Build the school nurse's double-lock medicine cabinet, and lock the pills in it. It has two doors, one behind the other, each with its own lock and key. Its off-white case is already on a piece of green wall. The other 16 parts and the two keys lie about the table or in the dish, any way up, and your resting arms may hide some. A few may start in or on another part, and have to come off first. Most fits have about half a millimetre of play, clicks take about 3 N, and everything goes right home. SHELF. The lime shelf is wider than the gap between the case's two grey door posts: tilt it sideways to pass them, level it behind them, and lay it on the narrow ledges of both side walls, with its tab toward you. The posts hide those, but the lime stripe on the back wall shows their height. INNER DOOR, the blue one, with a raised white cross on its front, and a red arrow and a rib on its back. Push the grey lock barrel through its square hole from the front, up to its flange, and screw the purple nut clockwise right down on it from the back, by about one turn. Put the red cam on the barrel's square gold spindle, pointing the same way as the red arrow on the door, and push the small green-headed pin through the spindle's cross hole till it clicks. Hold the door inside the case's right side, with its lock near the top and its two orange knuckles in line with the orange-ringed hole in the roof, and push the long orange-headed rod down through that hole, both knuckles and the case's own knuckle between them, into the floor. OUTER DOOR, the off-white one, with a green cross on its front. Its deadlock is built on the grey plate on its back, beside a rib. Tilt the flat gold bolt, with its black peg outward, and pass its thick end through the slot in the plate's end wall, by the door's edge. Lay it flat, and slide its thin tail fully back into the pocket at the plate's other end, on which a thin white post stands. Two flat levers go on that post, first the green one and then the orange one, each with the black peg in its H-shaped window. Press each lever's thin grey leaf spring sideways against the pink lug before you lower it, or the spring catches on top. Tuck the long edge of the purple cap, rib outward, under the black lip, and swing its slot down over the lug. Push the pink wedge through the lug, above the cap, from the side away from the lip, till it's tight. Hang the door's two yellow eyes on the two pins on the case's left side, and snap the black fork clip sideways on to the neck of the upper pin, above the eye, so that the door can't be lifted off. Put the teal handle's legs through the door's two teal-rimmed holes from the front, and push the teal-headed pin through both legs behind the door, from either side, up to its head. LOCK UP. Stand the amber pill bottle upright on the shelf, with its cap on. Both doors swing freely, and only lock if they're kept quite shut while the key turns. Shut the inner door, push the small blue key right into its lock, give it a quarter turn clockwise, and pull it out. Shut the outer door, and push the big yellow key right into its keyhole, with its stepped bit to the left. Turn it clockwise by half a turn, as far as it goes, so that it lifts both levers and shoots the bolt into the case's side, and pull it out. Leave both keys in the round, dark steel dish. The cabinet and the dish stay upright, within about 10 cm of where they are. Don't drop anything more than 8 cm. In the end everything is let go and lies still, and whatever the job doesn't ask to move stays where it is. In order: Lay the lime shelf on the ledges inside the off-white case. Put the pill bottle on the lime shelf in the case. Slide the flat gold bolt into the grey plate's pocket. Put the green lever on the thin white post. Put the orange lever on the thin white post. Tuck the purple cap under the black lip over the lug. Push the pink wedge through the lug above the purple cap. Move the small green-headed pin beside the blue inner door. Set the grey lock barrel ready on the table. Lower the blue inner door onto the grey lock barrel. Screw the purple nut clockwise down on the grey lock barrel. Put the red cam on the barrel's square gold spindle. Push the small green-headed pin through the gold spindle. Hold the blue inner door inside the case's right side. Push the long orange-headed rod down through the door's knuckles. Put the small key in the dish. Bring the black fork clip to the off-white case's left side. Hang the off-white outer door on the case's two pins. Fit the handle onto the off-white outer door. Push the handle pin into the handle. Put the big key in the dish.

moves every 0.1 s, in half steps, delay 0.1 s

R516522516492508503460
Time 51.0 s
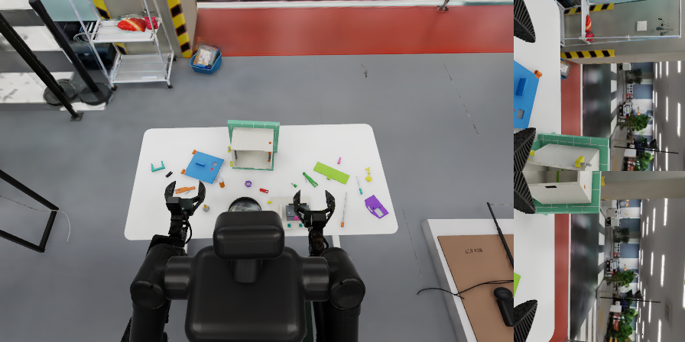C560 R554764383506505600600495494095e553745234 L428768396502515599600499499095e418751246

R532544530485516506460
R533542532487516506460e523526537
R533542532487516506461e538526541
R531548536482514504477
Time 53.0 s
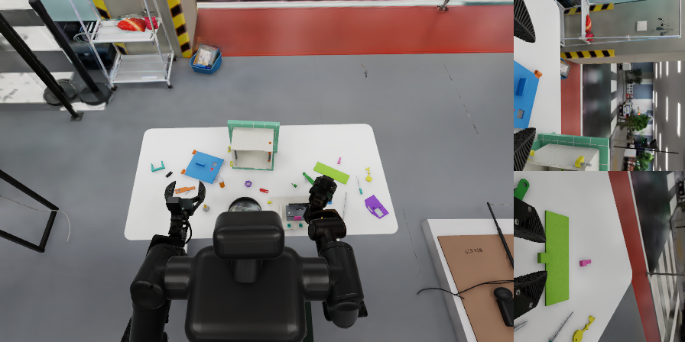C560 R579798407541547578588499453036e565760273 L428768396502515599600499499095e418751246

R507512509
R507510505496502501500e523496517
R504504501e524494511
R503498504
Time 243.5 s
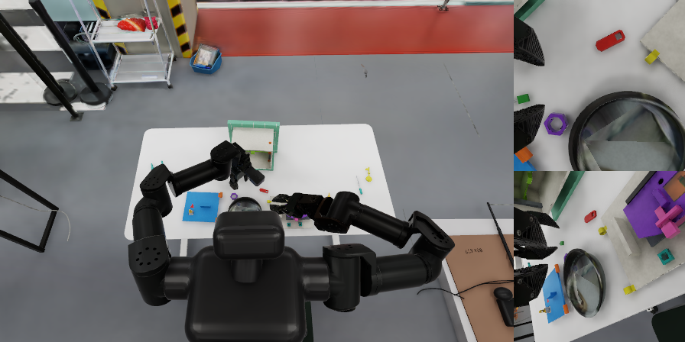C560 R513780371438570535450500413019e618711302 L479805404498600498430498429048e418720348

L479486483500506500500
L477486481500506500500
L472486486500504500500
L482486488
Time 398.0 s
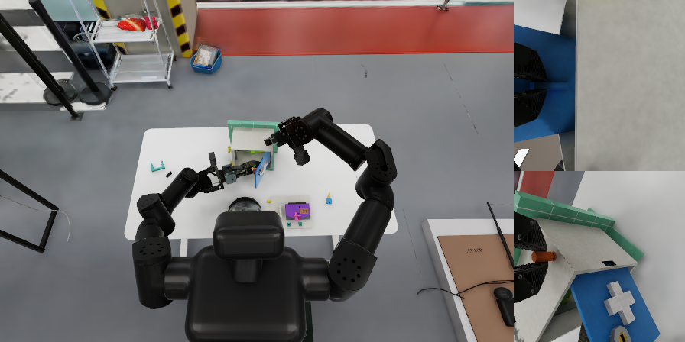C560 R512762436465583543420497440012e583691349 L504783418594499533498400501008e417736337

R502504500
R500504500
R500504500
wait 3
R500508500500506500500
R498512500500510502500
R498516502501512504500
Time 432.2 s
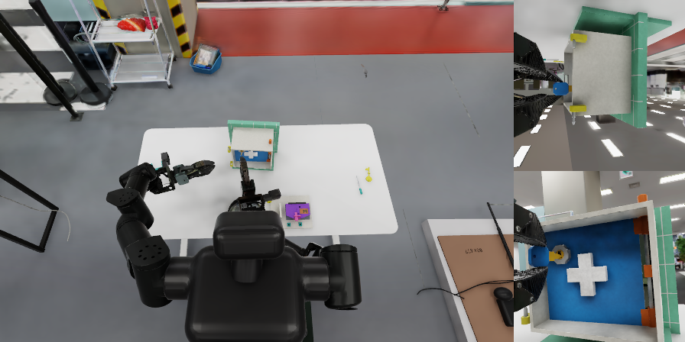C560 R482776422480501598495600498025e551760301 L453778414594499533499400501023e402725338

R500496488
R500498484
R498498484
R500500488e512496511
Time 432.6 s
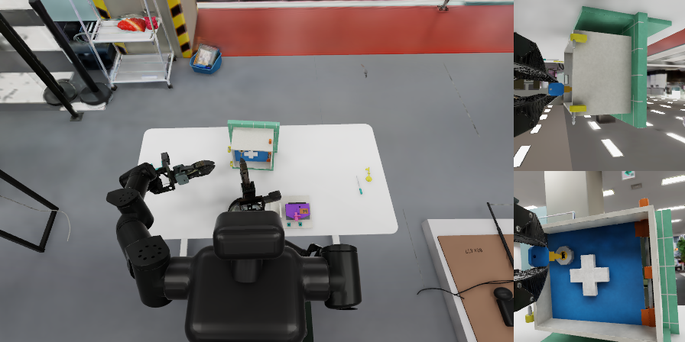C560 R481776419480501598496600498025e552760300 L453778414594499533499400501023e402725338

R501498494e510496515
R498492498
R498494498
hold
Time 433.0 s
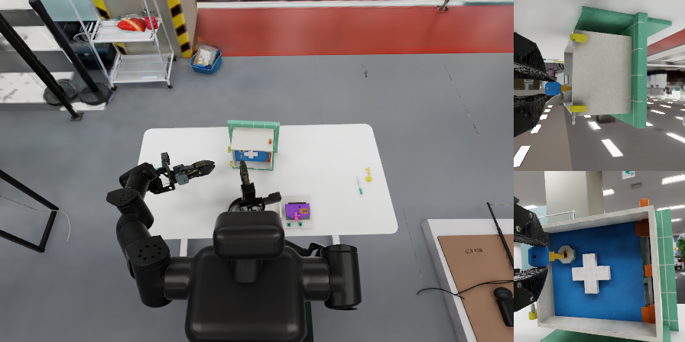C560 R481776418480501598496600498025e554760301 L453778414594499533499400501023e402725338

hold
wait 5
R500488474
R499474448
R495472432
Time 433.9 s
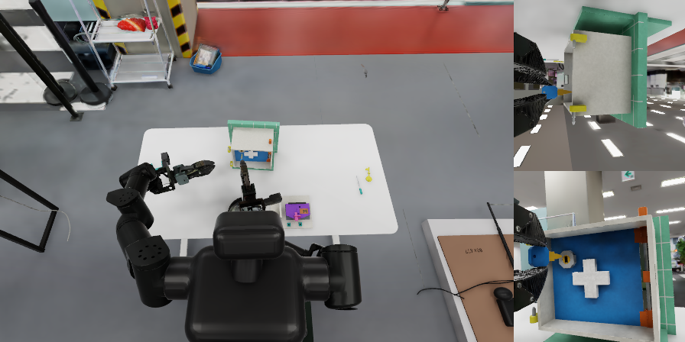C560 R482774415480500598496600499025e555760300 L453778414594499533499400501023e402725338

R495480452
R495480452500498498490
R498474442502496498490
R494480444502494500490
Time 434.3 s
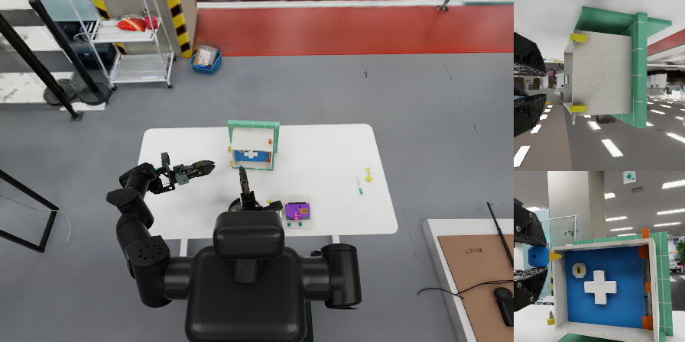C560 R482768404479500598497600500025e559760295 L453778414594499533499400501023e402725338

R497494464509486493490
R499500476518480485490
R503508481522476481490
R498508484522474481490
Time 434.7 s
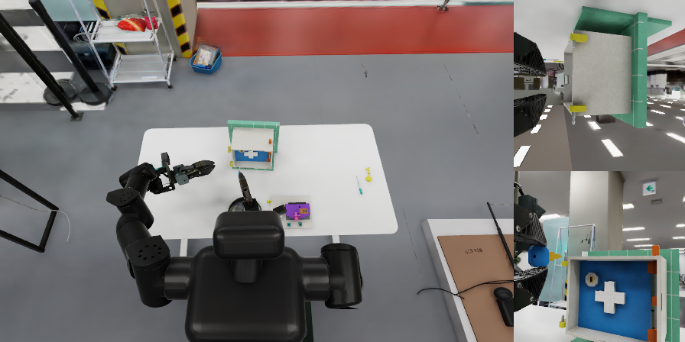C560 R481766396468492594503600509025e568759293 L453778414594499533499400501023e402725338

R502510488522474481490
R502512488522474481490
R502514488521474479490
R502512488521474479490
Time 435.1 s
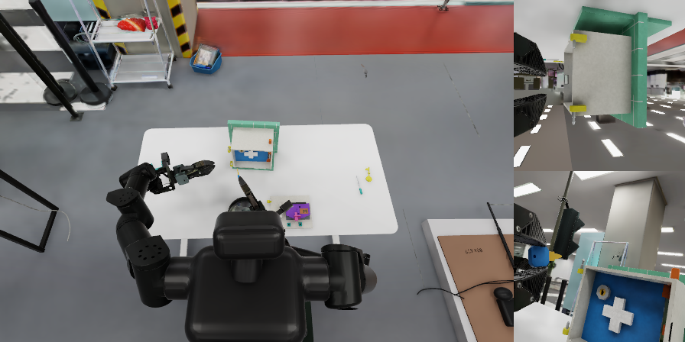C560 R481767393449483584513595527025e580754296 L453778414594499533499400501023e402725338

R502510488524474481490
R502512488524474481490
R503514490521474479490
R505512489521476479490
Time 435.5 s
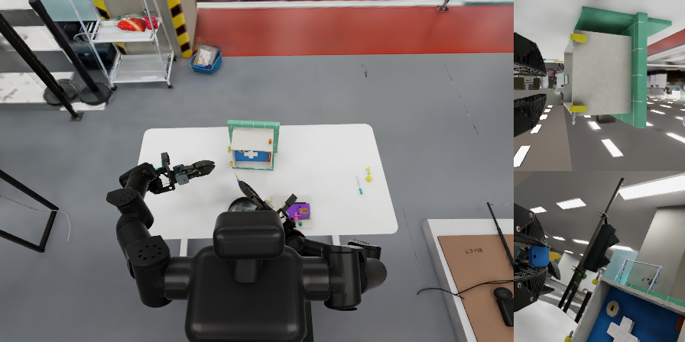C560 R481769389431478569518587546025e588749301 L453778414594499533499400501023e402725338

R505510489524476481490
R502512488522474481490
R505514491521474479490
R505512491524476481490
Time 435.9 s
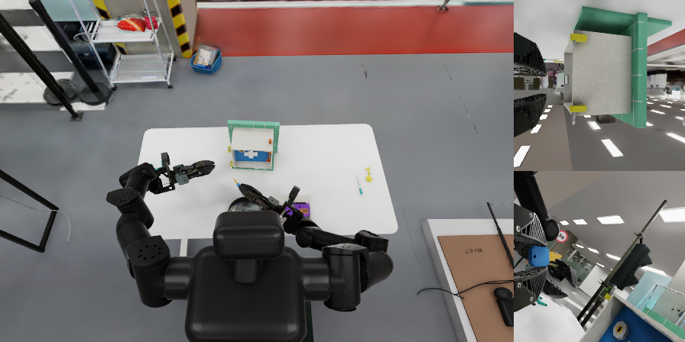C560 R481770386416478550518575563025e593743307 L453778414594499533499400501023e402725338

R505512491524476481490
R505512489522474481490
R507510491524474481490
R505512491524476481490
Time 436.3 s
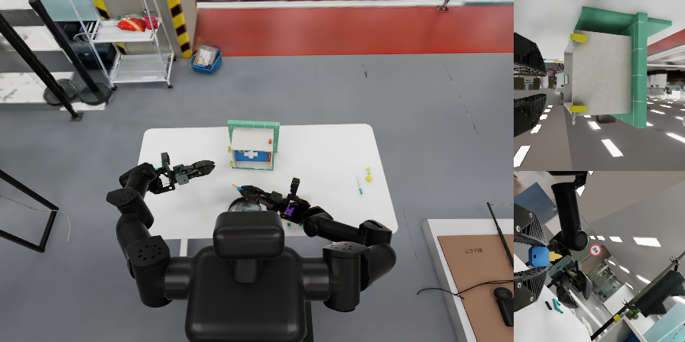C560 R481772382406483529513560579025e594739313 L453778414594499533499400501023e402725338

R505512491521476479490
R505512491521476479490
R505510493524476481490e497486523
R505510491524474481490e495488521
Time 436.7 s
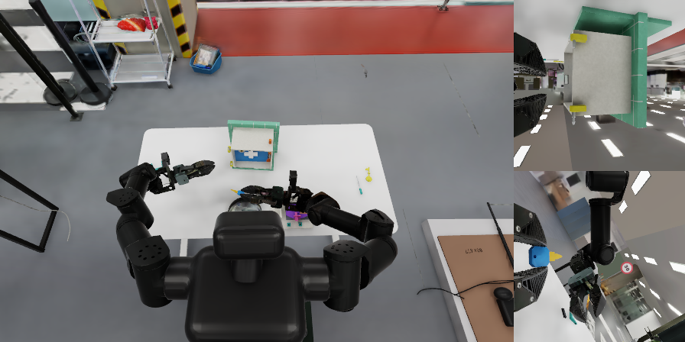C560 R482774379401494509505545589025e595734319 L453778414594499533499400501023e402725338

R503506494522476483490
R503504495524476483490
R503508490524476481490
R503508492522476481490
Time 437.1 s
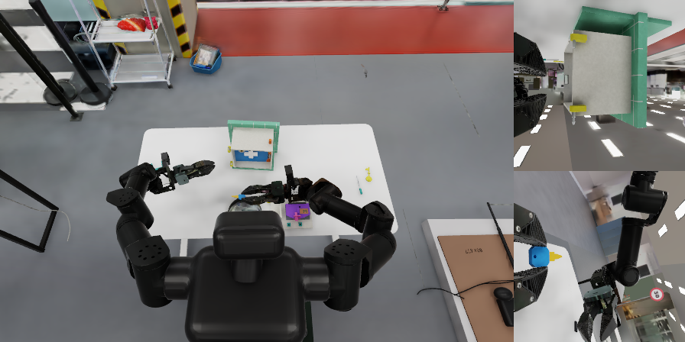C560 R483776376401508489492529595025e594731324 L453778414594499533499400501023e402725338

R503508490522474483490
R501508490524474483490
R503508490524476481490
R503508490522476481490
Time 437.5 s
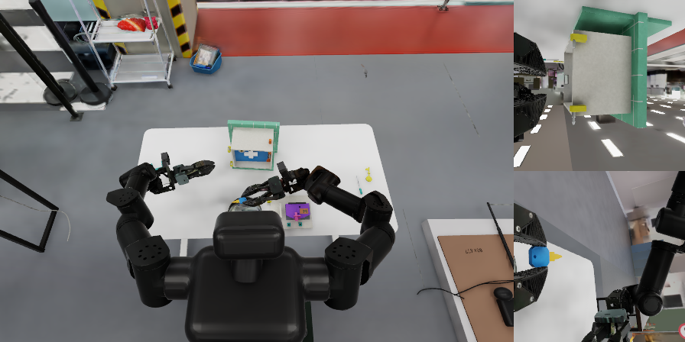C560 R483778372407524474477515596025e592726330 L453778414594499533499400501023e402725338

R500504488522474483490
R498506488522472483490
R500512488522474483490
R501518490520478483490
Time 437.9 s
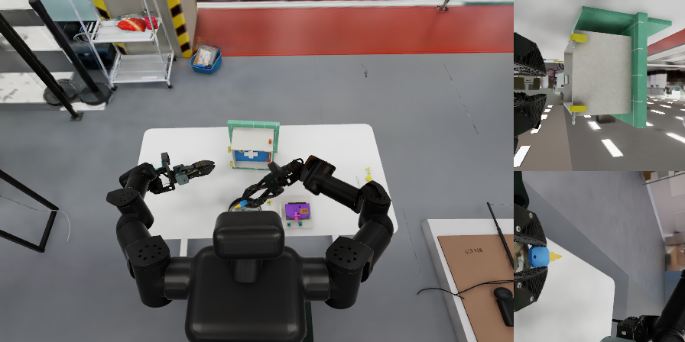C560 R484780370417541462459503591025e590722335 L453778414594499533499400501023e402725338

R499530494511488490490
R496532499
R502536500
R500528502
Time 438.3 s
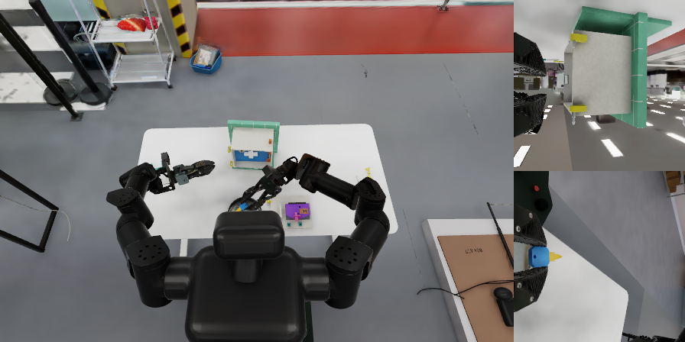C560 R484786368423548458452499588025e587722337 L453778414594499533499400501023e402725338

R500522502502500500490
R500520500
R498518502
R498516502
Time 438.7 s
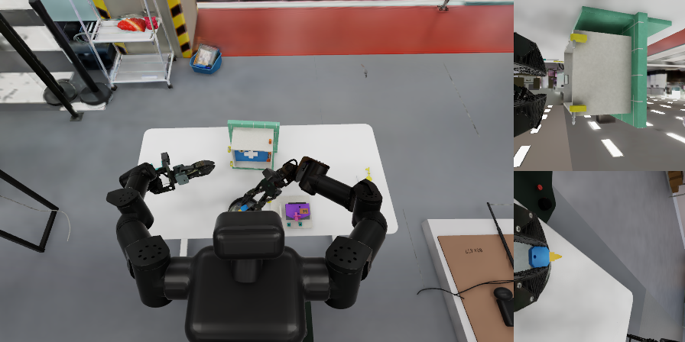C560 R484790368423549459452499588025e586724337 L453778414594499533499400501023e402725338

R500516502
R500516502
R498510500
hold
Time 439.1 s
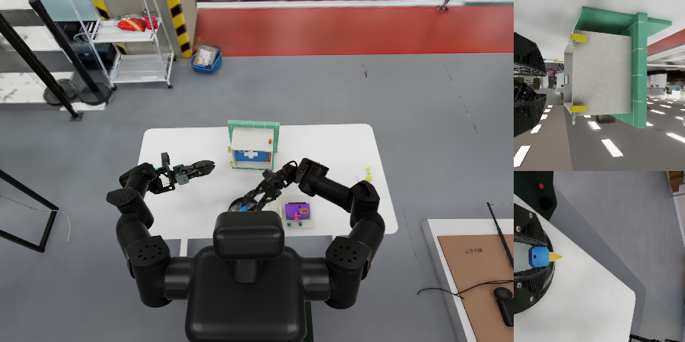C560 R484792368423549459452499588025e584725337 L453778414594499533499400501023e402725338

hold
hold
R498524502500498498490
R498544502
R500544500
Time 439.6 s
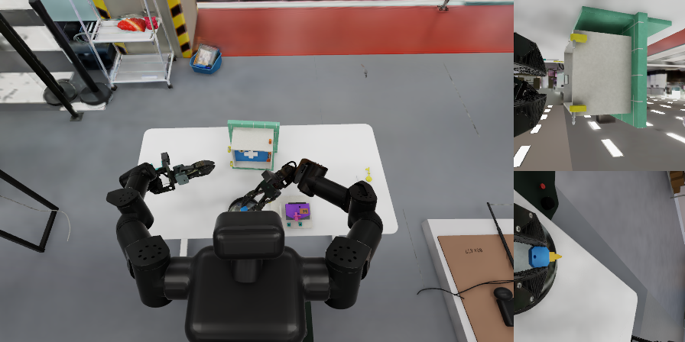C560 R484795368424549458451499587025e582726337 L453778414594499533499400501023e402725338

R502536500
R500530502
R500526500
R502522500
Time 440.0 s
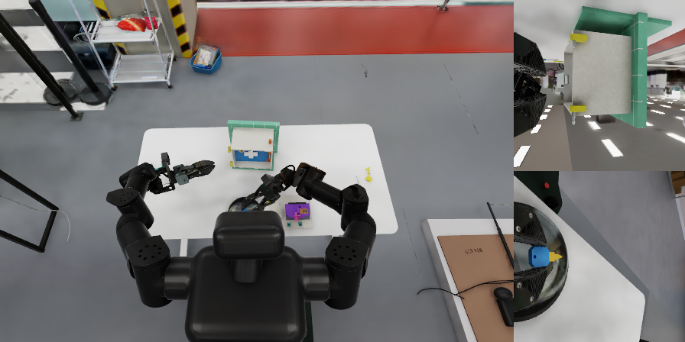C560 R484802368424549458451499587025e578730337 L453778414594499533499400501023e402725338

R502518500
R500512500
R500510500
R500512502
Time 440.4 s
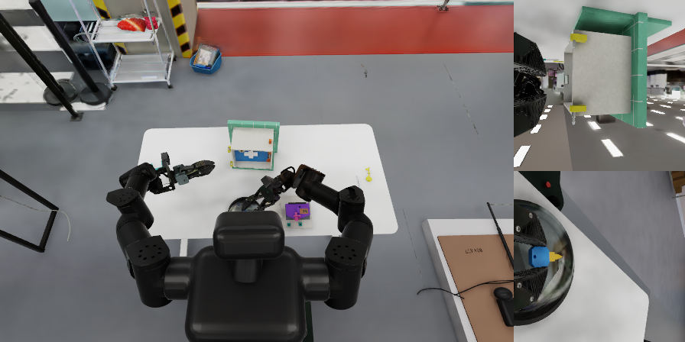C560 R484805368424550458451499587025e575732337 L453778414594499533499400501023e402725338

R500516502
R500512500
R502504500
hold
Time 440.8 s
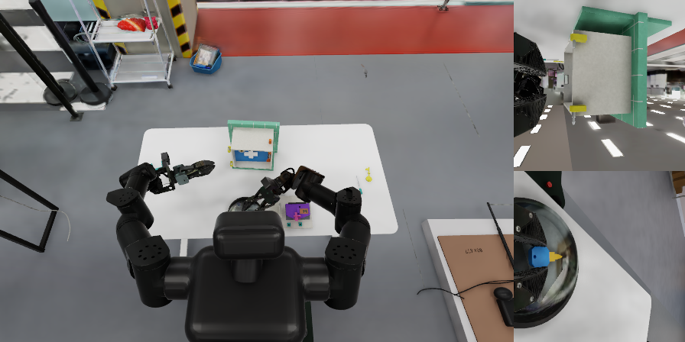C560 R484808368424550458451499587025e573733337 L453778414594499533499400501023e402725338

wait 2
L478508501504506514509
L456516500508510529509
R500500500500500500514 L446512505511512535507e481466509
R500500500500500500512 L445514500511514535500
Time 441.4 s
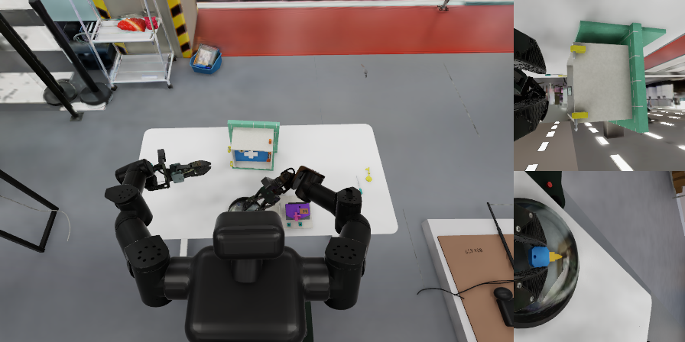C560 R484808368424550458451499587025e573733337 L448780414595511529512401498030e402722340

R500500500500500500510 L450514503513514535500
L448516501513514535500
R500472500 L449516499511514535500
R500444500 L449514499511514535500
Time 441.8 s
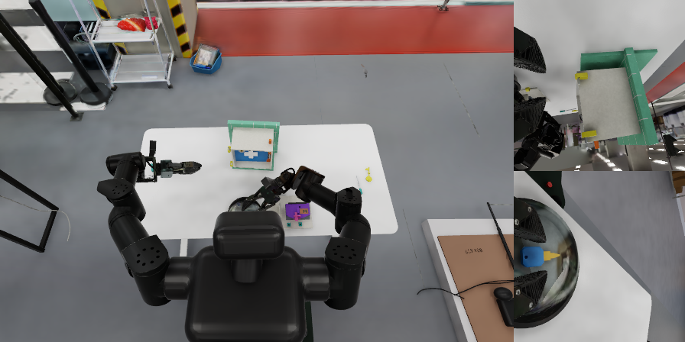C560 R484807368424550458451500587035e575732337 L436784414592533521536408487031e398715341

R498430502 L447514499511514533500
R498430500 L449514499511514533500
R527460502501508496540 L456514500510512531500
R558488508503518492540 L460510502510512527500
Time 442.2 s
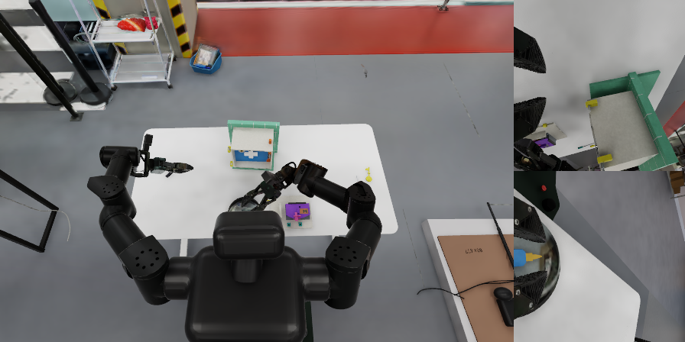C560 R485795369424550459453500588040e584726337 L425788414583553516556420476031e393710339

R563502503503518490540 L470508500507510521500
R551504501503514490525 L464510501510510525500
R548504499503514492514e546490465 L451514499511512533500
R555508502503516492506e545490461 L449514499511514533500
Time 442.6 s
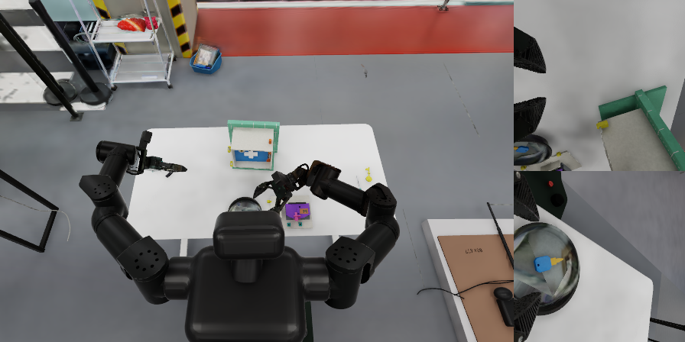C560 R497795370423556470464501593084e596720331 L416791414572568514568435467031e389706337

R553508503501518492500 L454512500511516533500
R553508503503518492500 L449516499511514535500
R555508502503516492500 L449514499513514533500e479496479
R555510502501516490500 L451514499511516533500e481498478
